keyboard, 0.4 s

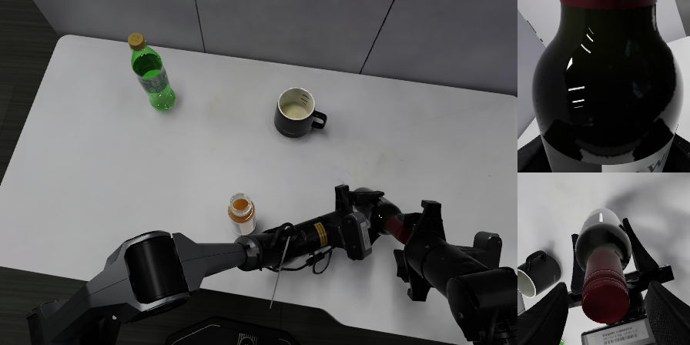R 235 629 113, -3 88 48, -11 47 -88, 53. L 234 749 181, 91 21 35, 21 49 -84, 61. Camera 864, 0 94 33, 100 0 0

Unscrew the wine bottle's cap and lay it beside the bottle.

R> w1 x53 L> x41
